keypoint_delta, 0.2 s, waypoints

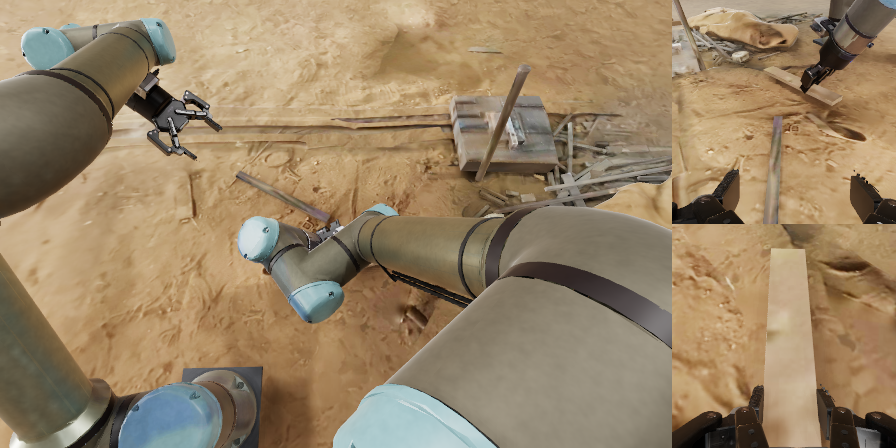R 36 771 237, 52 84 14, 27 -1 -96, 45. L -290 640 477, 74 55 -39, -47 1 -88, 87. Camera 809, 1 92 40, 100 -1 0

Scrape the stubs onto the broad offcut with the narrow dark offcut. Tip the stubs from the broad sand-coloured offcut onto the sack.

R492521499516496462494497540 L500500500498500496502500504
